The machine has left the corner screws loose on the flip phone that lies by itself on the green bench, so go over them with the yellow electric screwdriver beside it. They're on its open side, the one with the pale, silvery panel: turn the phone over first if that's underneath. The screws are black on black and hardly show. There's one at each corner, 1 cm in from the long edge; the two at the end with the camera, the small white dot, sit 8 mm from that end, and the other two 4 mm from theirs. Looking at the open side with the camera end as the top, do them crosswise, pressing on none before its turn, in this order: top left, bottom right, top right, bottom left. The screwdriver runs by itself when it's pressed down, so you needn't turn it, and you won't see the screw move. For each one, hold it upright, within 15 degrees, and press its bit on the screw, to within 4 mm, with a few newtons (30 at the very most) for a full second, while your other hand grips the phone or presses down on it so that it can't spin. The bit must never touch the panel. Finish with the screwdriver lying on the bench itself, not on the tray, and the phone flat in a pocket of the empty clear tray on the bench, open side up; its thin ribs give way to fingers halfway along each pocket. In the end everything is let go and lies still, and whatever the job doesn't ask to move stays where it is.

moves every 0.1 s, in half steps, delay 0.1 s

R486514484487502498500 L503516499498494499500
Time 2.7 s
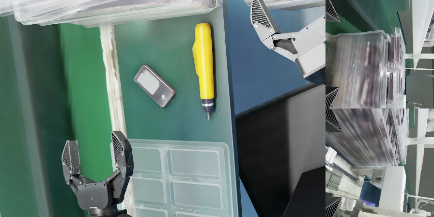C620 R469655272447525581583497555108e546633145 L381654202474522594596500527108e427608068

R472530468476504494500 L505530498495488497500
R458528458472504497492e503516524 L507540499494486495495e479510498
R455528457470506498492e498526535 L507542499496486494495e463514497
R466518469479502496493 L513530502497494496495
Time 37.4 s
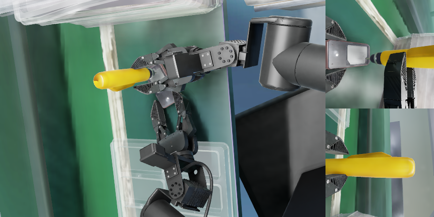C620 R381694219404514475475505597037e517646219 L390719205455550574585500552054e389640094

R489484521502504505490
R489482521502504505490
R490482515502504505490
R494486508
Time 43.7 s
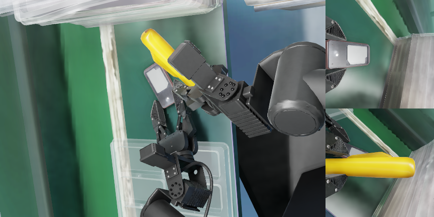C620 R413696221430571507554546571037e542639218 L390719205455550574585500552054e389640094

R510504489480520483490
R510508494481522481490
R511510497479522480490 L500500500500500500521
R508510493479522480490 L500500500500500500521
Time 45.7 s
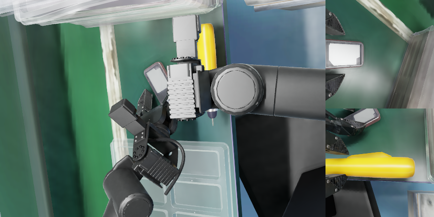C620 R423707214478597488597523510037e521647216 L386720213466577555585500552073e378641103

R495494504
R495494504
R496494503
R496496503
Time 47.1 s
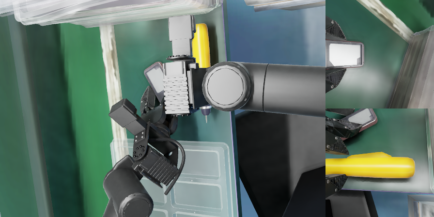C620 R417713214476596487596525509037e516647217 L386720213466577554585500552054e378641103

R501530503 L499474493500492500490
R503526499 L497446487500484500490
R502514496 L497448467503476499490
R502506496e499492515 L491464444503470499490
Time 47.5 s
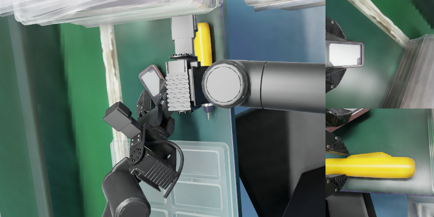C620 R416718215477596488597524509037e515647219 L385713211462577552581500559054e380640101

R501504498e500490518 L491484426499468497490
R504502502 L489490425498468499490
L493496444498476499490
L493496444500476500490e544488462
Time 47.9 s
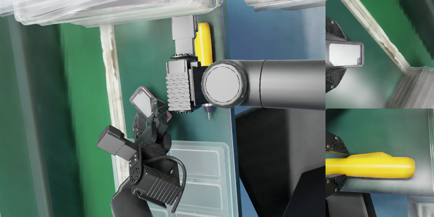C620 R416718215477597488597524510037e515646221 L382710198452577542566500575054e385638093

L486492435500470500490e554482456
Re499492515 L493498443499476497490
Re500490518 L491496444500476500490
L485492434500472500490
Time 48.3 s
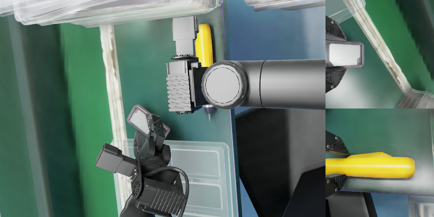C620 R416719214477597487597524510037e515645222 L380708187445577533552500586054e394635086

L493498443498478499490
L491498444500478500490e556478470
L487500433500474500490e567474467
L487504428498474499490
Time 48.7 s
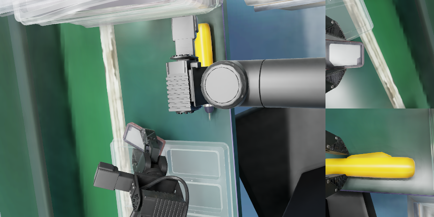C620 R416718214477597488597524510037e515645223 L377708176440576524536499593054e401631081

Re498490517 L486504432498478499490
Re498488517 L486504427500478500490
L487508421498476499490e549466475
L494506450497484501490e541480485
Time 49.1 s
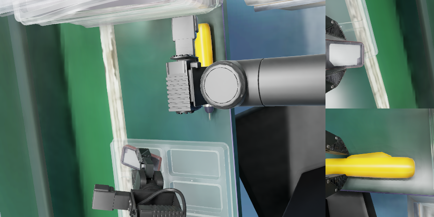C620 R416718214477597488597524510037e515643225 L374708162438577514520499598054e408626076

L491504448499484502490
L487504442500480500490
L489508434498480499490
Re499490515 L490504450500486500490
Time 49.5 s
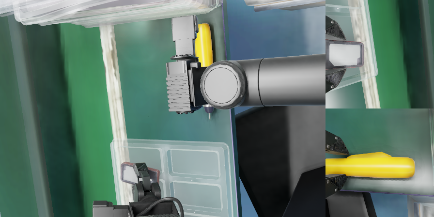C620 R416719214477597488597524510037e515643225 L372709151436577505507499600054e415622073

Re499490515 L492504458498488499490
L493502465497490501490
L495502470499490502490
L497502476500492500490
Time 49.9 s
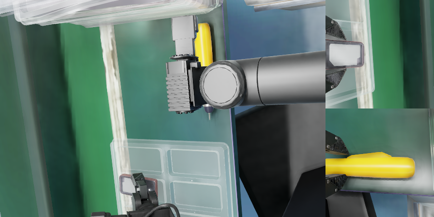C620 R416718215477597488597524510037e514642226 L371710144436577499499500600054e417619072

L497500480e485494494
L496500482500496500490e482496495
L497502483499496502490
Re497490514 L500502482500494500490
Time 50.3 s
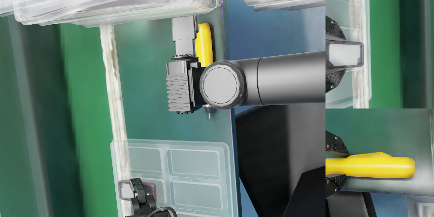C620 R416719214477597488597524510037e514642227 L370710140436577497495499600054e416618071

Re497490514 L501500485
L500500491
hold
hold
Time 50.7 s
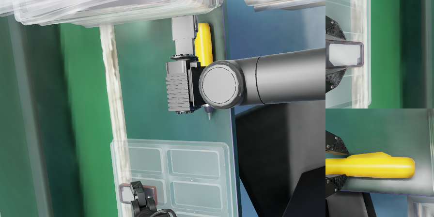C620 R416718215477597488597524510037e514641228 L370711138436577496493500600054e416617071

hold
hold
hold
hold
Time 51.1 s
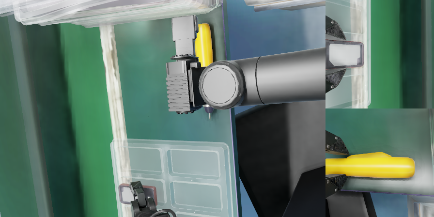C620 R416719214477597488597524510037e514641228 L370711138436577496492500600054e416617071

hold
L496510500
L493520501
L493516501
L495514502
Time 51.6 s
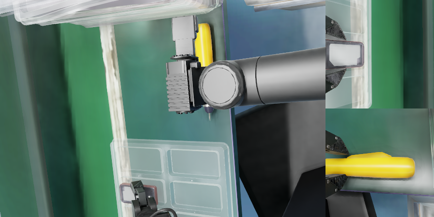C620 R416719214477597488597524510037e514641228 L369713137436577496493500600054e416618071

L497514501
L499516502500498500490e485514508
L499512502e483514507
L500512504
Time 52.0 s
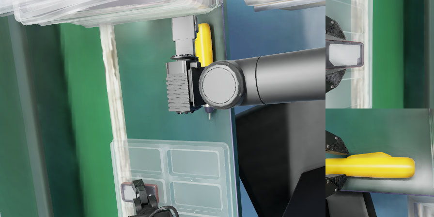C620 R416719214477597488597524510037e514641228 L368716137436577495492500600054e415620072

L501514503
L501516503
L503510504
L503504504
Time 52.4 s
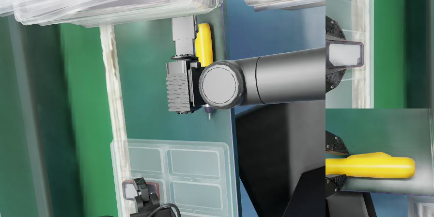C620 R416719214477597488597524510037e514641228 L368718137436577495492500600054e414621073

hold
hold
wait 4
R500500500500498500525 L501500498500500500517
R500500500500498500525 L500500500500500500517
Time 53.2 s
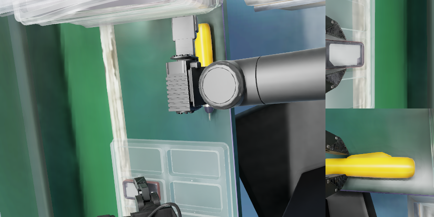C620 R416718214477597488597524510038e514641229 L368718138436577495492499600054e414621073

R507474504500500500521 L504474500500500500514
R516448508500500500508 L506446501500500500505
R529430517 L513424500
R540426523 L518414500
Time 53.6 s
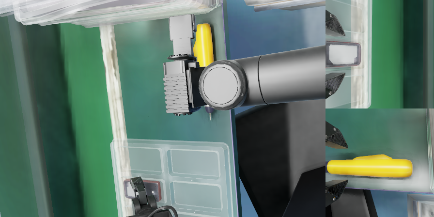C620 R418711215477596487596524510060e517639230 L369711138436577495491499600069e414618071

R554434530 L522422500
R562440532e564454533 L524432501e525456481
R552460526e548458529 L516462499e532472490
R528478519 L506486496
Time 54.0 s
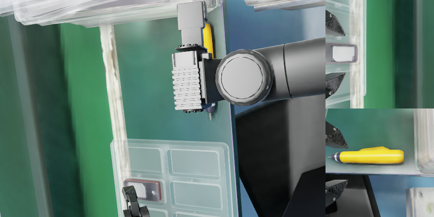C620 R429699220477596487596525510060e527633235 L373697139436577495492499600069e415611067

R517488506
R515490506
R514492507e511478517
R514492507e510474521
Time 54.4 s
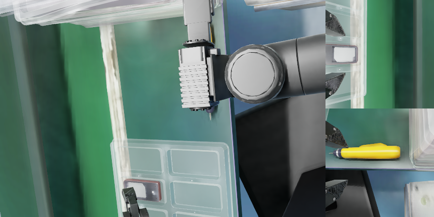C620 R432696222476596487596525510060e531629237 L374696138436577495492499600069e418609067

R513492509
R511494505 Le513498500
R507498504 Le513498500
hold
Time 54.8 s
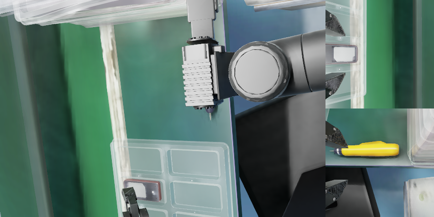C620 R435694223477596488596524510060e533626239 L374696138436577495492499600069e418609067

hold
hold
hold
hold
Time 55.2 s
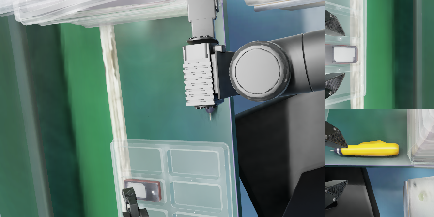C620 R435694223477596488596524510060e533626239 L374696138436577495492499600069e419609067

hold
hold
hold
hold
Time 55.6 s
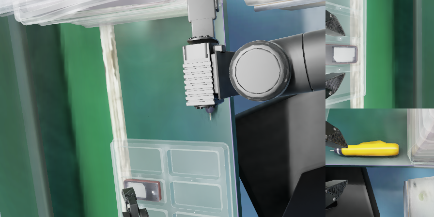C620 R435694223477596488596525510060e533626239 L374696138436577495492499600069e419609067

hold
hold
hold
hold
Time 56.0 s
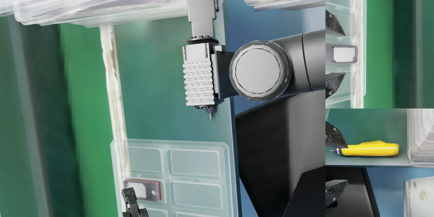C620 R435694223477596488596525511060e533626239 L374696138436577495492499600069e419609067

done
